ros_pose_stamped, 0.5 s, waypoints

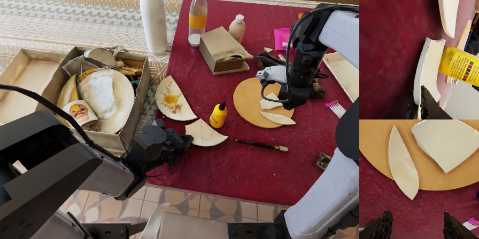R 361 -334 89, -11 -23 -97, 86 -50 2, 47. L 268 -33 17, 54 -68 -50, 41 -31 86, 8. Camera 59 -4 561, 45 0 -89, 0 -100 0
right_pose: {position: {x: 0.3608, y: -0.3338, z: 0.0889}, orientation: {x: 0.860, y: 0.494, z: -0.105, w: 0.074}}
right_gripper: {position: 0.0475}
left_pose: {position: {x: 0.2681, y: -0.0334, z: 0.0167}, orientation: {x: 0.797, y: 0.336, z: 0.132, w: 0.483}}
left_gripper: {position: 0.0079}

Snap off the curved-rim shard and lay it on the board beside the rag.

right_pose: {position: {x: 0.3575, y: -0.3213, z: 0.0967}, orientation: {x: 0.943, y: 0.324, z: -0.025, w: -0.067}}
right_gripper: {position: 0.0483}
left_pose: {position: {x: 0.2441, y: -0.0368, z: 0.0340}, orientation: {x: 0.792, y: 0.332, z: 0.137, w: 0.493}}
left_gripper: {position: 0.0000}
